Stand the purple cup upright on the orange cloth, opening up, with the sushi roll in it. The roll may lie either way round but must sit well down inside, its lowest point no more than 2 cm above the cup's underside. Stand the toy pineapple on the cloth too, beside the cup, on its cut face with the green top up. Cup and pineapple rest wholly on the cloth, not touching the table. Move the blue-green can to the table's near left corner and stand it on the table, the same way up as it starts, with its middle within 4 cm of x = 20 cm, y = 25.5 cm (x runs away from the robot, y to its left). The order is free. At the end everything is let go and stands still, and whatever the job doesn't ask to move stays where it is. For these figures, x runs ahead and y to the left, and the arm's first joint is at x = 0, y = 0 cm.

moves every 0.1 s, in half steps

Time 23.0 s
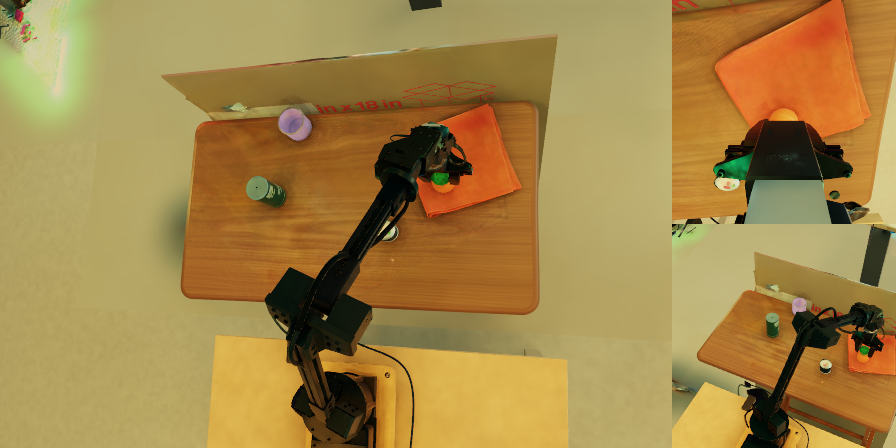C569 R472708308501600499401501513030

R508498506504500500515
R508496506504500500515
R508496506504500500513
R508496506
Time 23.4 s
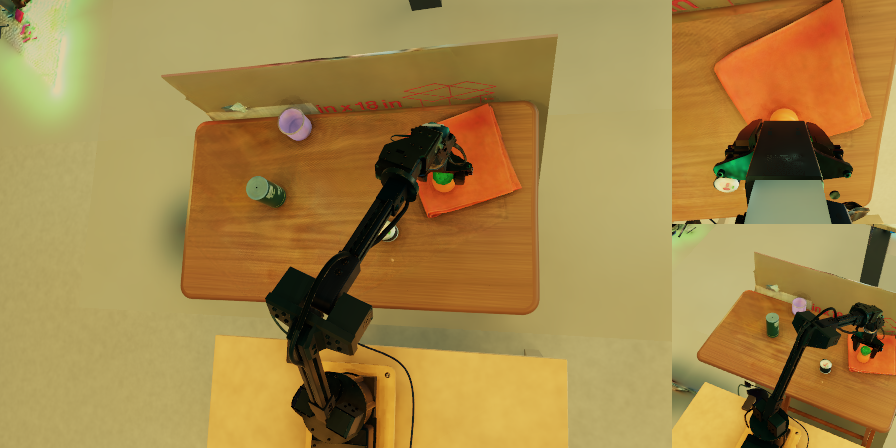C569 R472708308501600499401501513043

R508496506
R507494503
R506496502
hold
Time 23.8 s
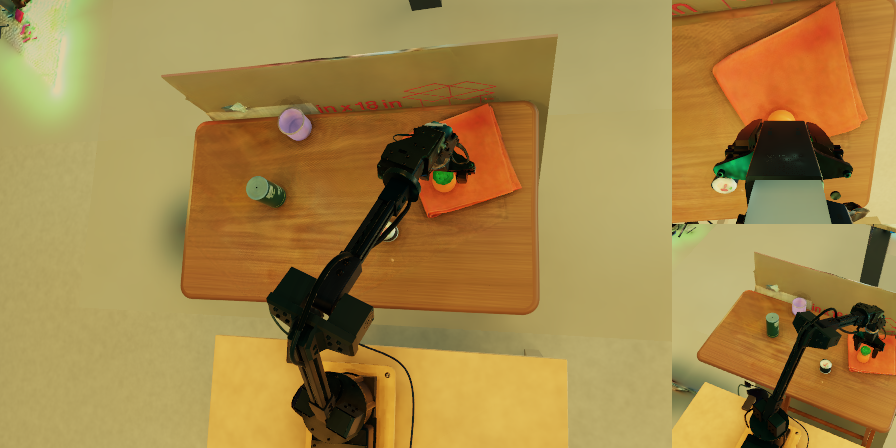C569 R473708309501600500401501513043

hold
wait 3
R498472499
R500442500
R481436499499500502508
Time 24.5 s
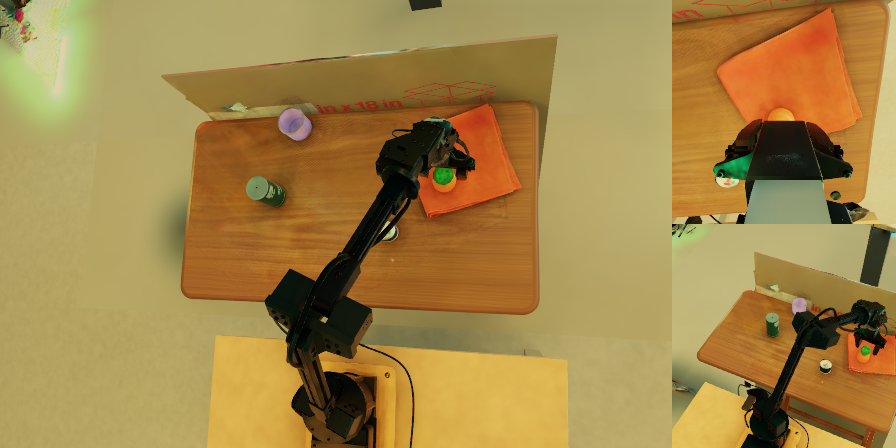C569 R473705309501600500401501513043

R463434500502502501508
R442452500
R428464501
R413478501
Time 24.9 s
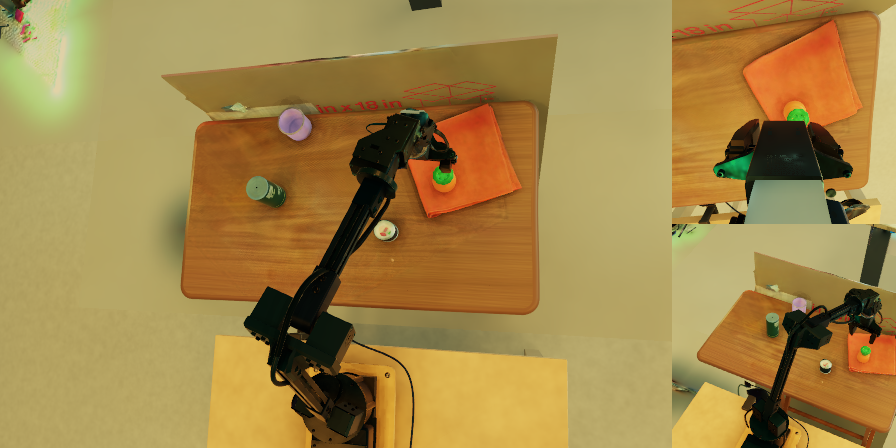C569 R466694310502600504401501515050

R408486497496494500500
R410490498496494500500
R413492497
R413492497
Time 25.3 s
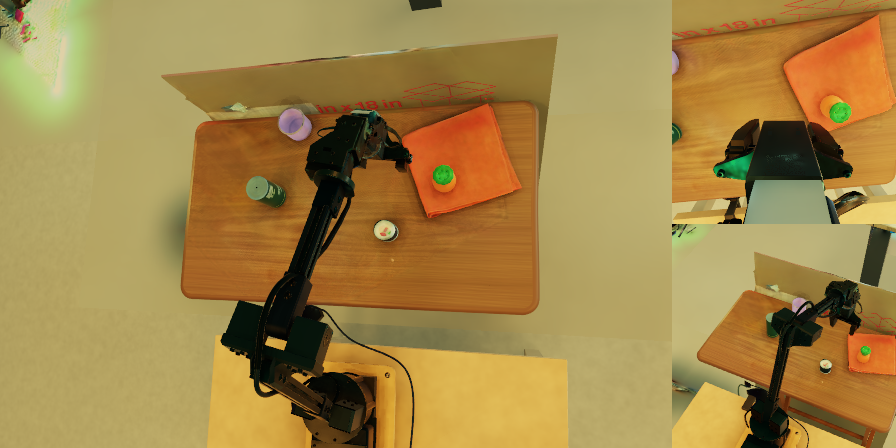C569 R451692311501600504401500514050

R414494495
R415494496
R414496495
R414496493
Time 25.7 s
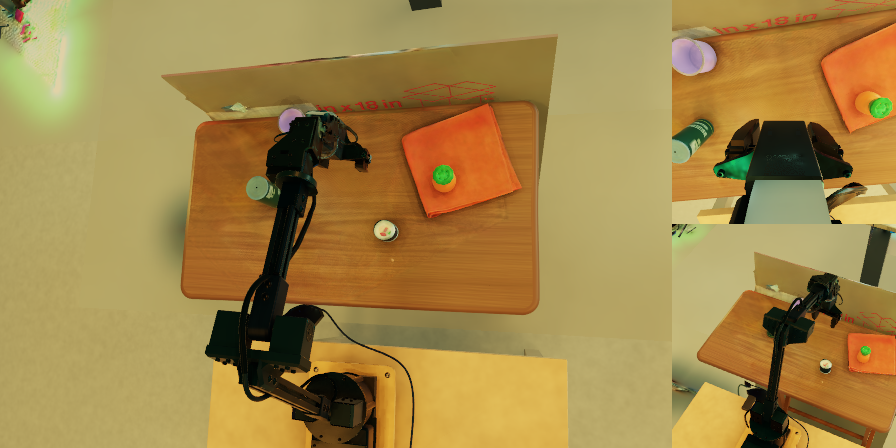C569 R436692312500600504401499515050

R414496493
R415494491
R414494493
R414494493
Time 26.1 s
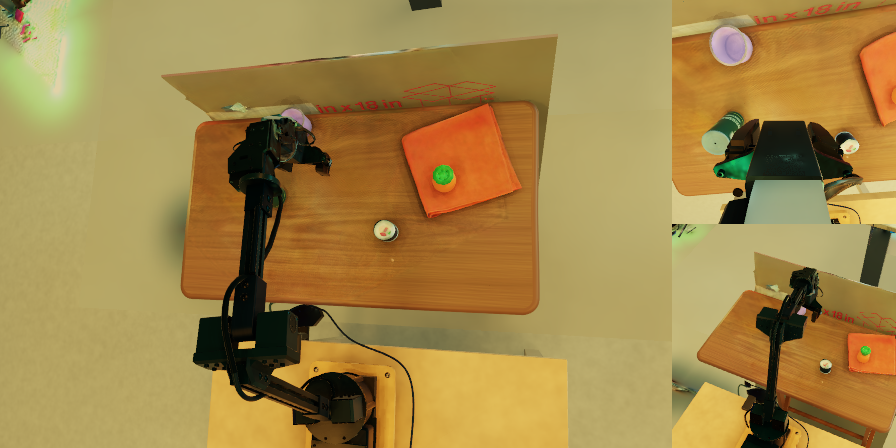C569 R421691311499600503401499515050

R416494494
R416498494
R417500492
R447502493
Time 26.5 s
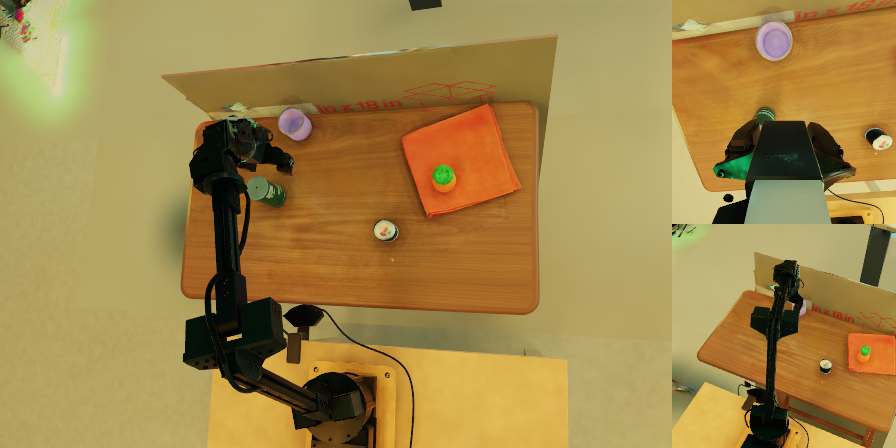C569 R407690312498600503401498514050

R452504491
R455502493
R453504494
R464504492
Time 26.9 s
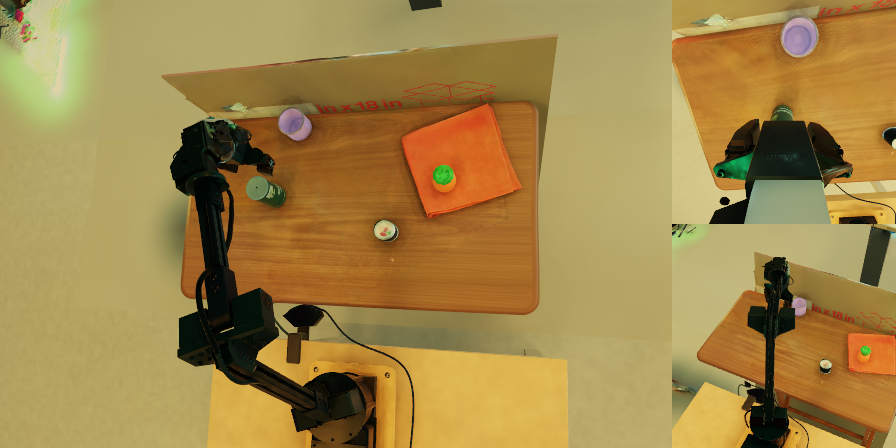C569 R400690312498600503401498514050

R473508491
R477508493
R478510491
R480508492
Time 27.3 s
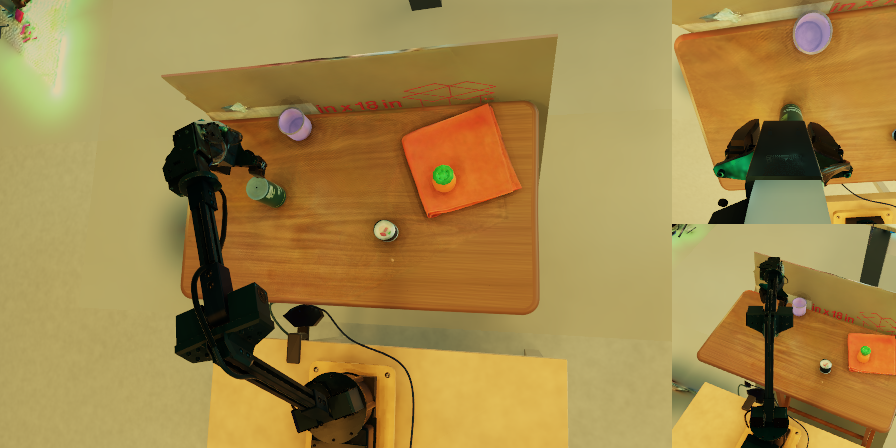C569 R396691312498600502401498513050

R481508492
R481508494
R481508494
R483508493
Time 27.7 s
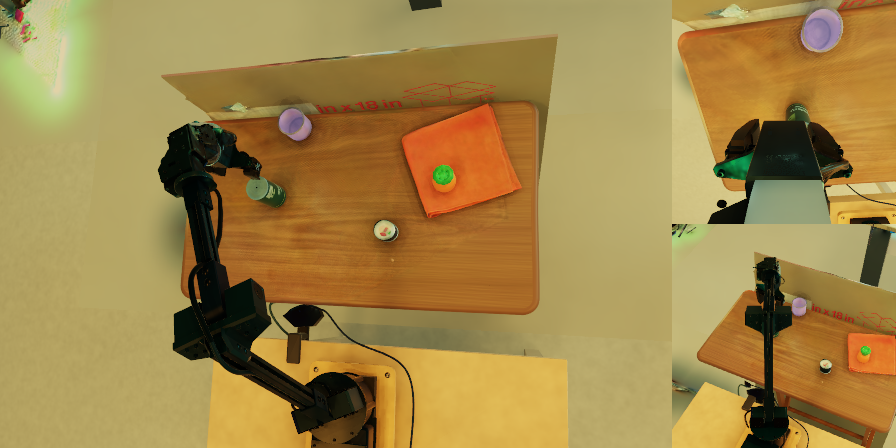C569 R393693312498600502401498513050

R488504493
R493502495
R496500494
R498500495
R496500494
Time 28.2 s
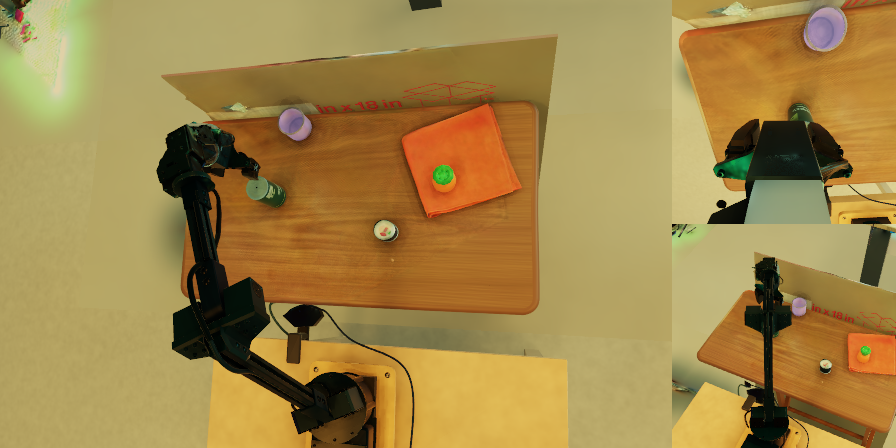C569 R392693311499600502401498513050

R496500494
R496500494
R497500497
hold
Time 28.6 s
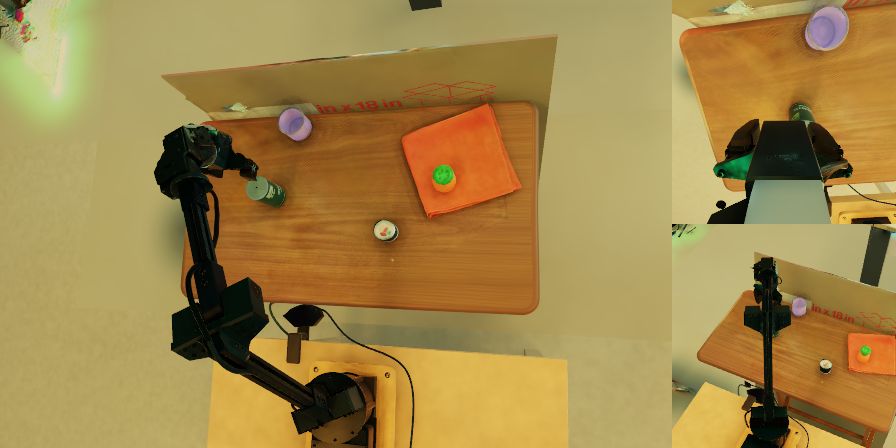C569 R392693311499600502401499513050

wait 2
R512500492
R525500482
R530504480
R531502482
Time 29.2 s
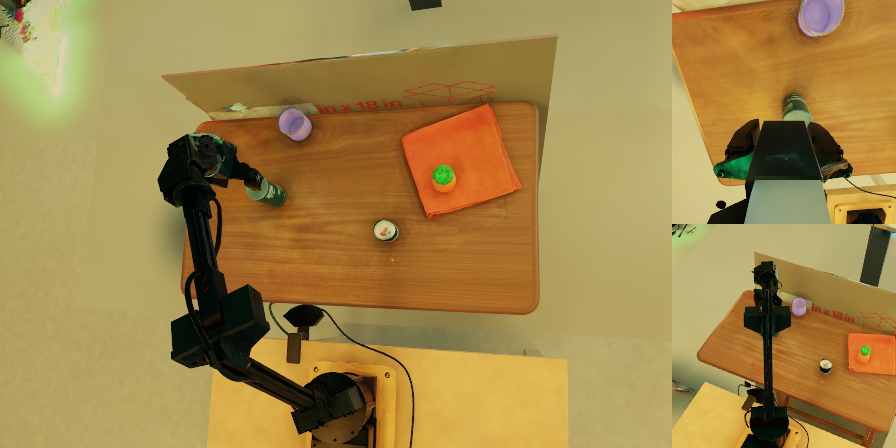C569 R394694307501600499401501513050

R526512489
R524522495
R517530501
R512530503
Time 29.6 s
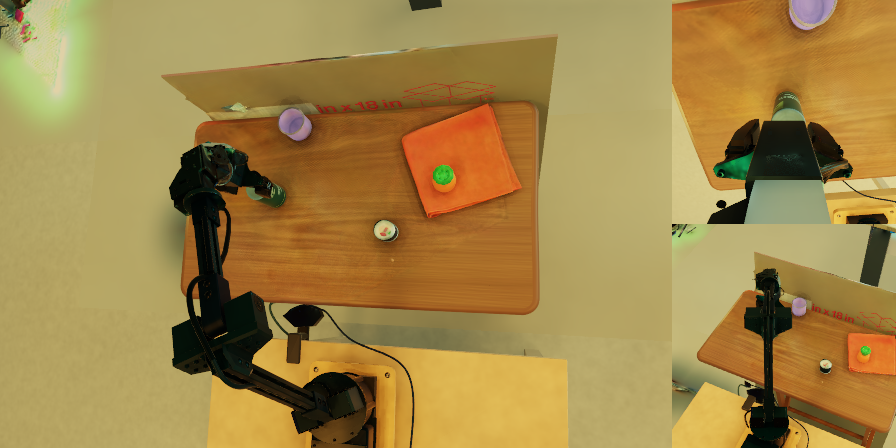C569 R396698305500600500401500513050

R508522506
R507520503
R507520503
R507520503
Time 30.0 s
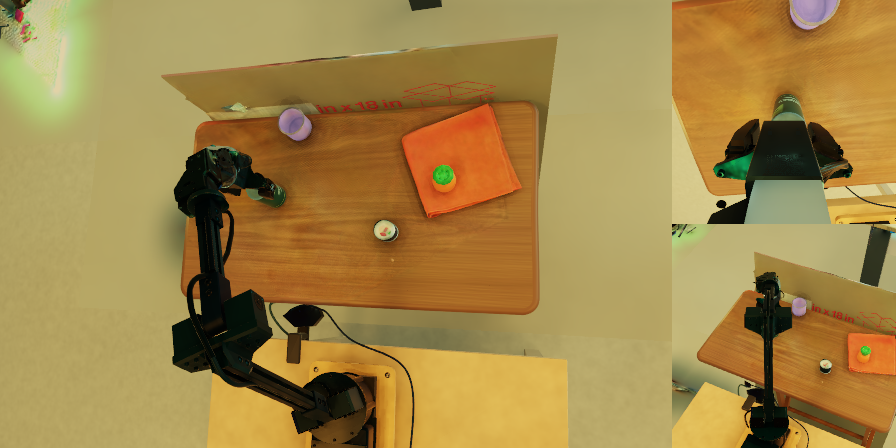C569 R396701305500600501401500513050

R507518505
R507518505
R507516503
R507512505
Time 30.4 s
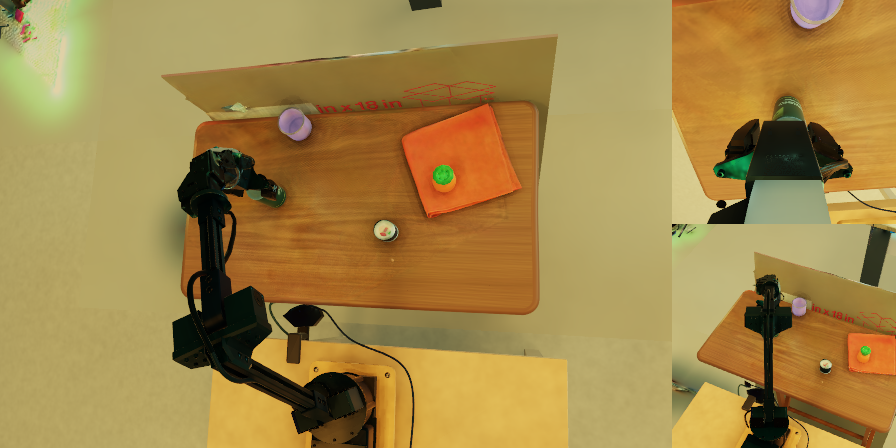C569 R396703305500600501401500513050

R507510503502502501460
R508506506502502501460
R507504505502500501461
R507504503502500501462
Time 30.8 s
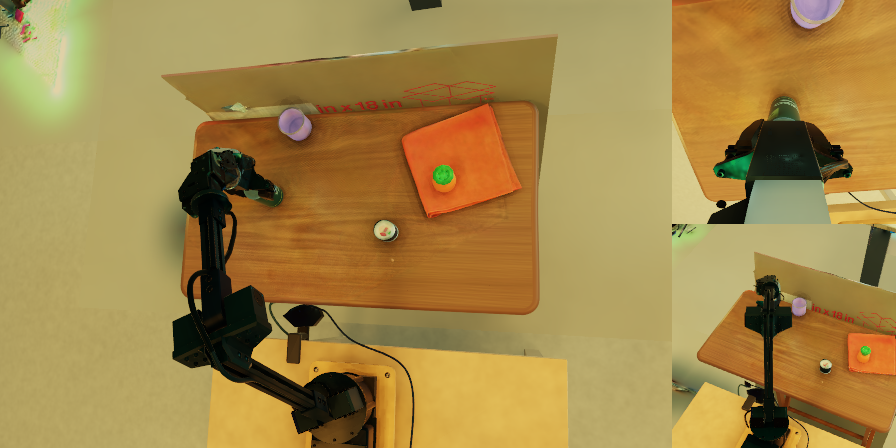C569 R396703305500600501401500513039

R507504503502502501462
R507506505
R507504503
R506502502
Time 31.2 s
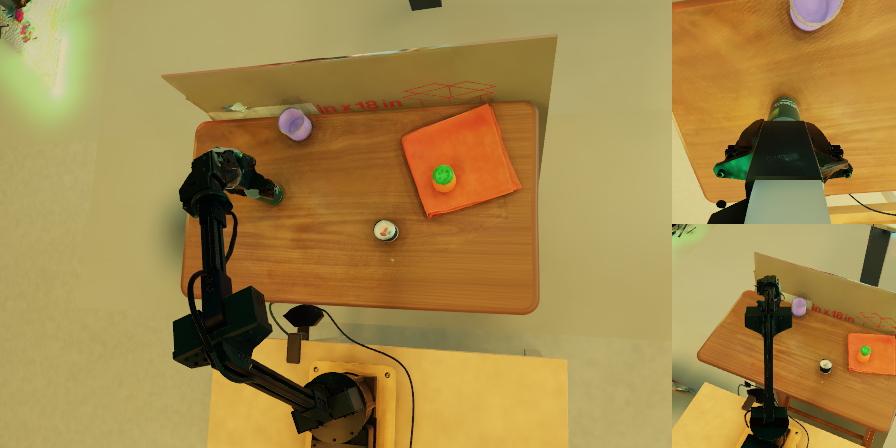C569 R396703306500600502401499514039

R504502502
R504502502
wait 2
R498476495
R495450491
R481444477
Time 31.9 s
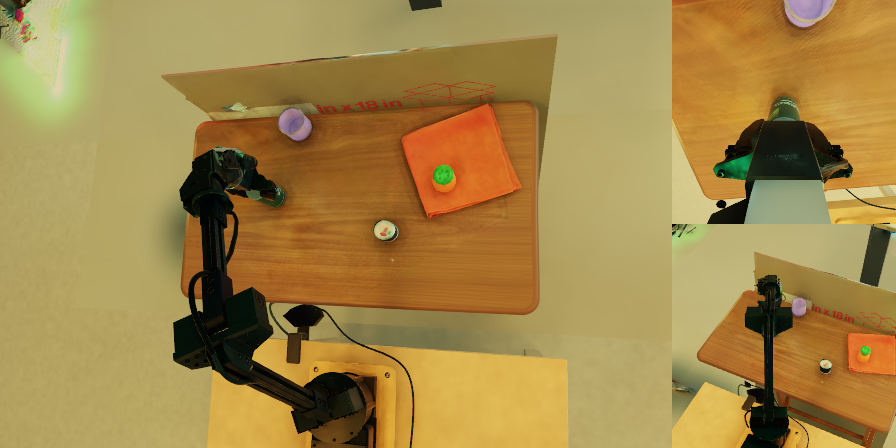C569 R398702304500600500401500514039

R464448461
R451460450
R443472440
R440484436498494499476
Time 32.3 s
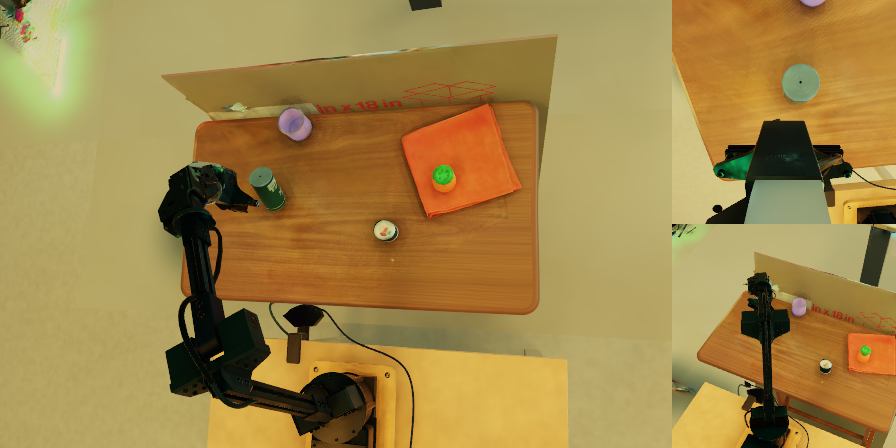C569 R391696297500600502401499516002

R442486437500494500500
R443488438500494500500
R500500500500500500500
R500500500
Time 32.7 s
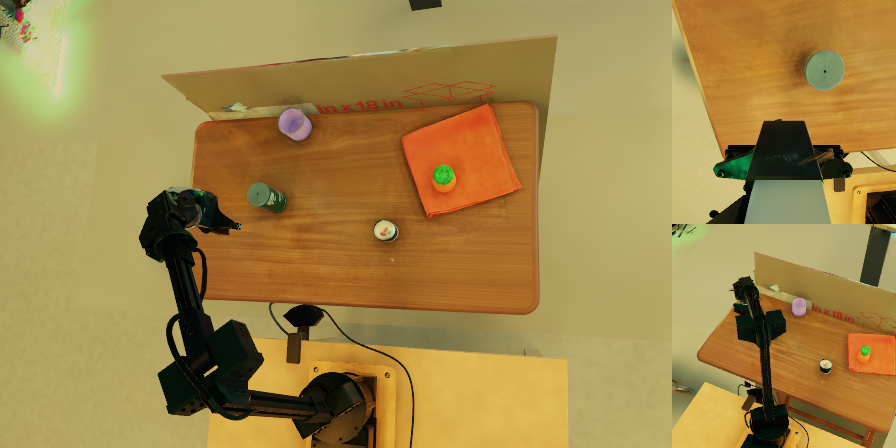C569 R386696290501600500401501515000

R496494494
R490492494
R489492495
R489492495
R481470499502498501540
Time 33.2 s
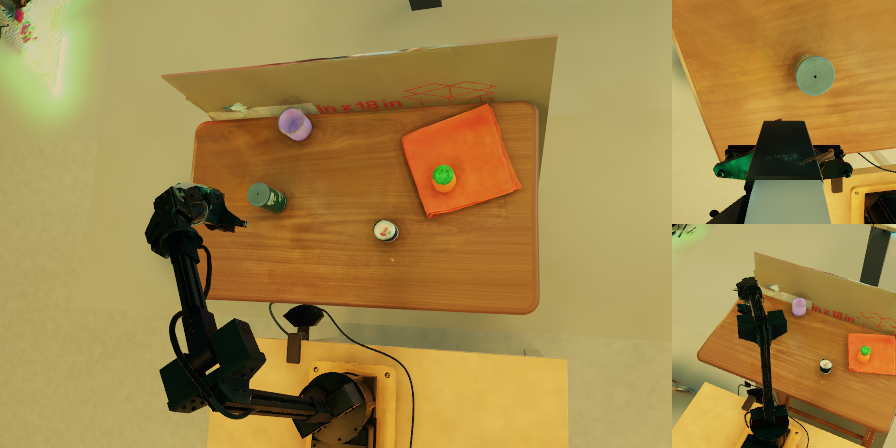C569 R387696290501600500401501517005

R473446502502496501540
R456446508502496501540
R441456512501496503521
R432470513501494503507
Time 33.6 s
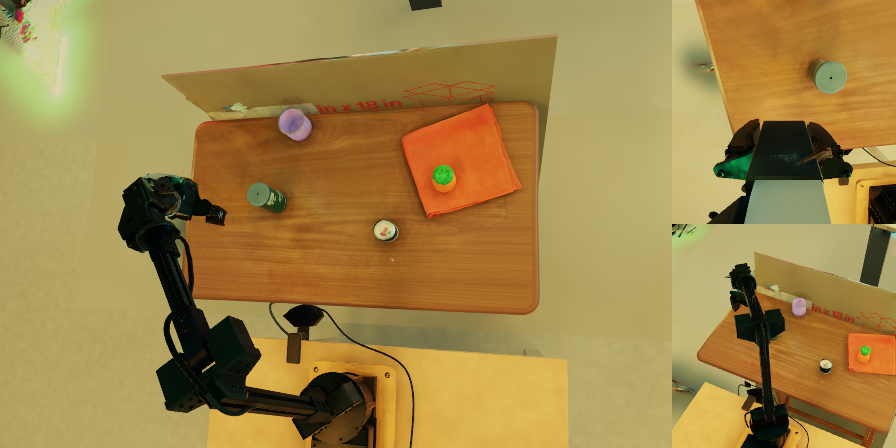C569 R380687294499600502401499515050

R430488512
R454496503
R459500500
R457498504
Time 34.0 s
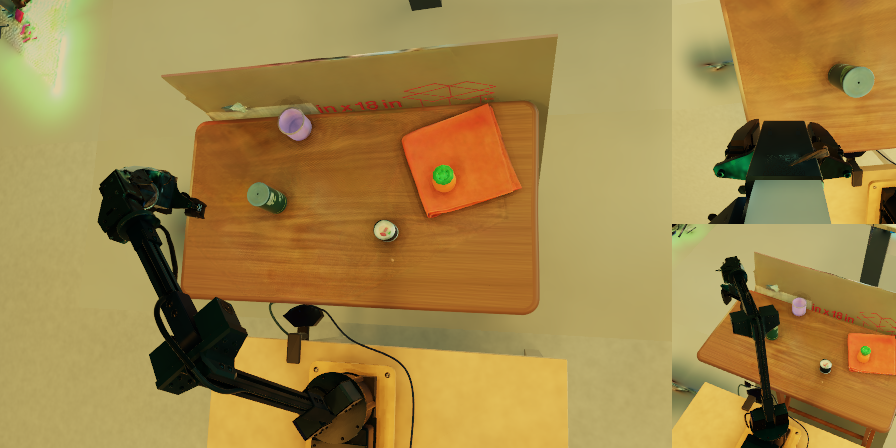C569 R372687296499600502401499515050

R455498505500496500500
R468500498
R474502496
R477504497
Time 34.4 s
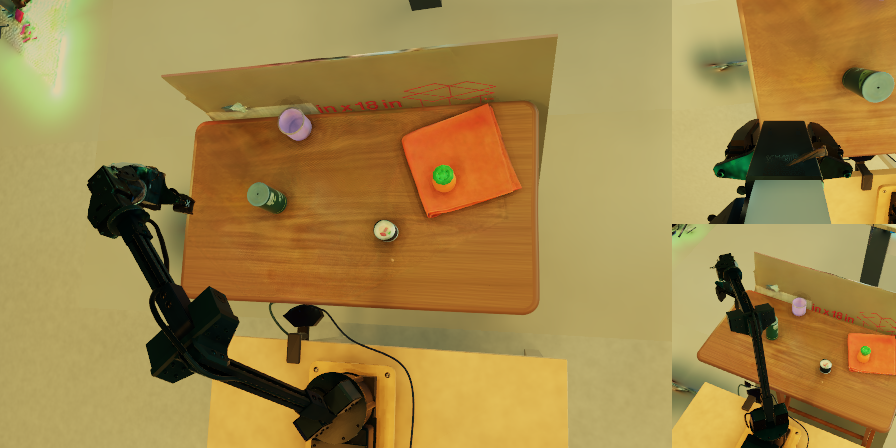C569 R366688298499600502401498513050

R477506497
R480504496
R480502496
R481502494
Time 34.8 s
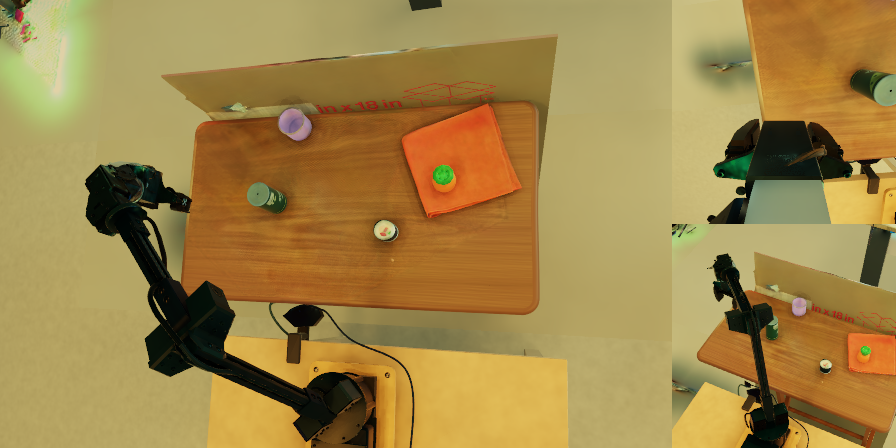C569 R364690299499600502401499513050

R481502494
R485498494
R490496494
R492494493
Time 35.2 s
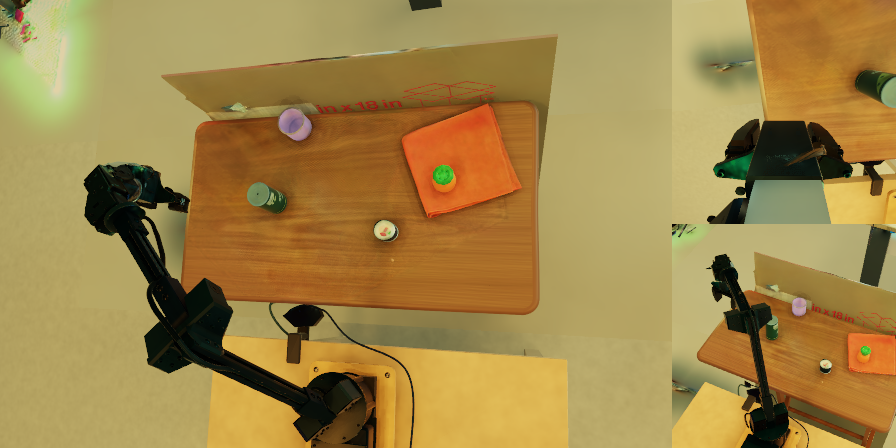C569 R363691299499600502401499513050

R492494493
R492494493
R492494493
R494494493
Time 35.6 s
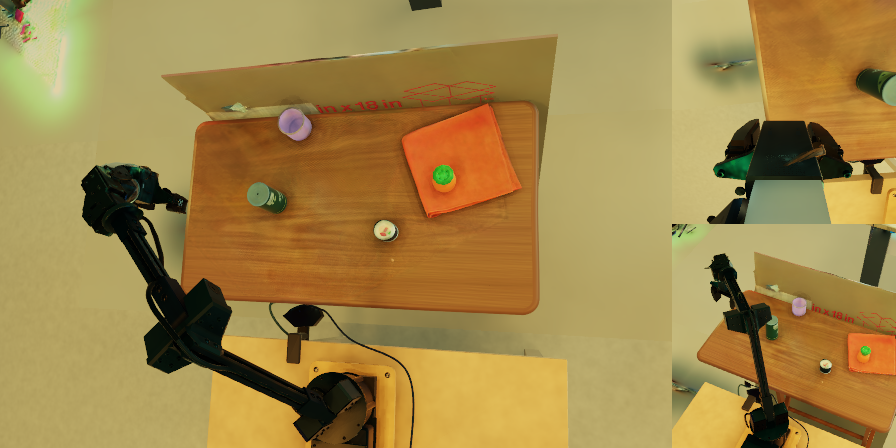C569 R362690299499600502401499513050

R497498497
hold
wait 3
R526498506
R551496512
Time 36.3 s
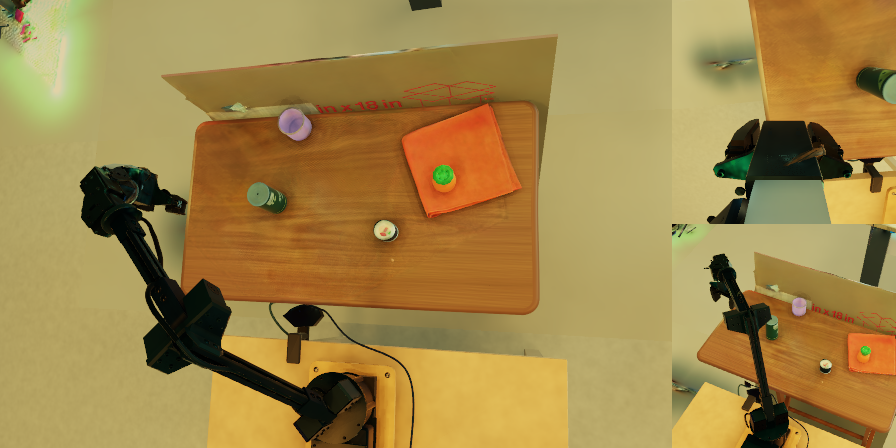C569 R363691298500600501401500512050

R566494518
R573488528
R574490530505502504500
R573492528
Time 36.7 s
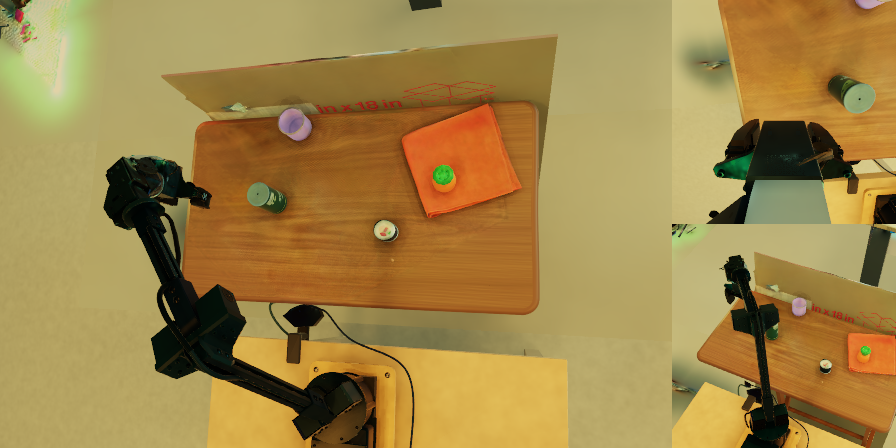C569 R375690300501600500401501511050

R548492520
R542494519
R543500517
R543500516
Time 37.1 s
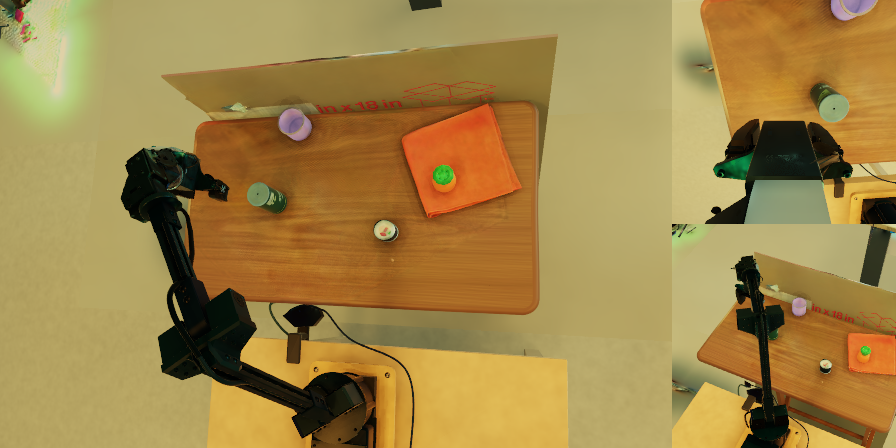C569 R382689303501600500401501511050

R533498514
R527502513
R523506512
R522506509
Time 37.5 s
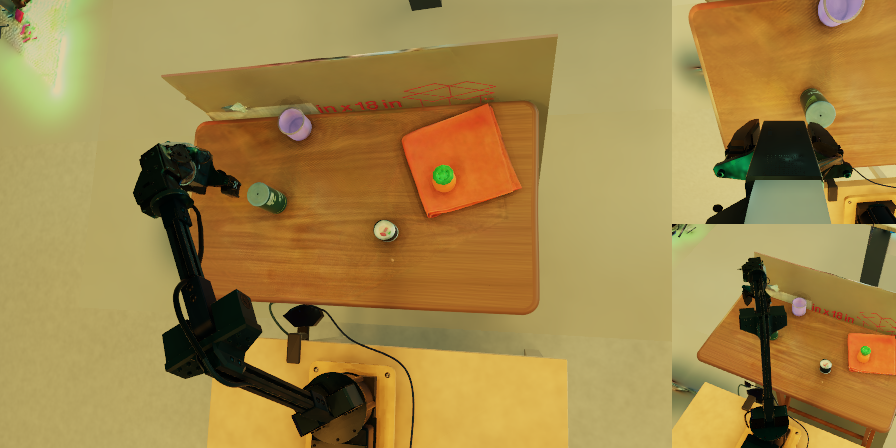C569 R386690304501600500401501512050

R520506510
R520506510
R520506508
R520506508
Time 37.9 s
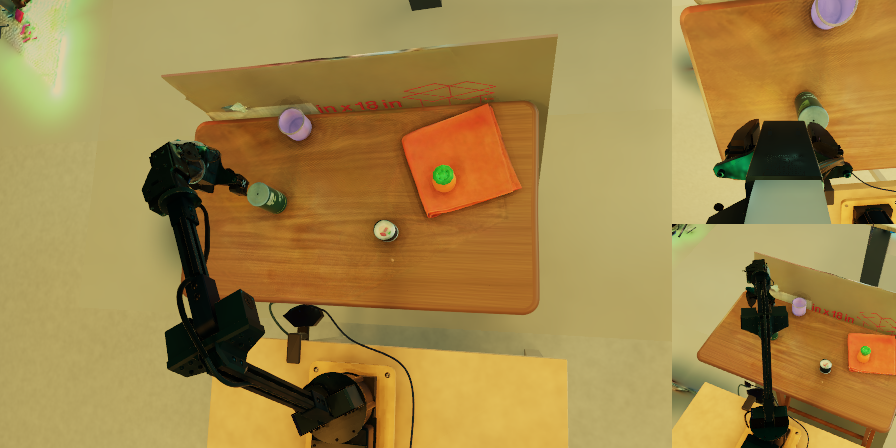C569 R389692305501600500401501512050

R516502509
R510500506
R507498505
R507498505
R507498505
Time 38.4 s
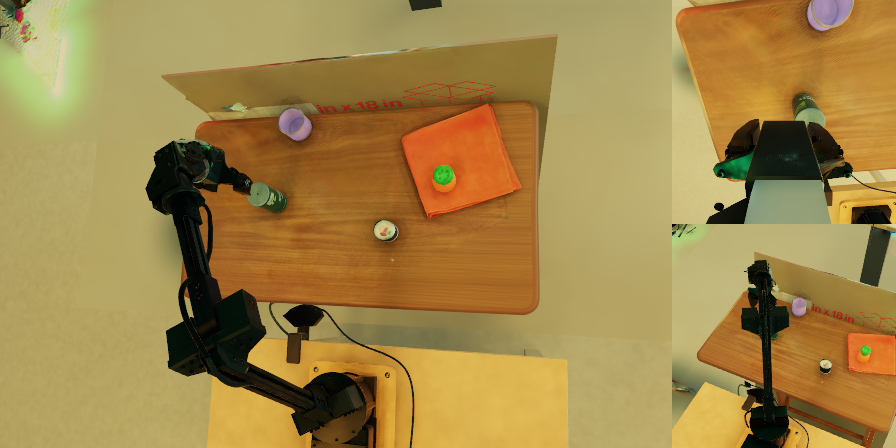C569 R390692305501600501401501512050

R506498507
R505500504
hold
hold
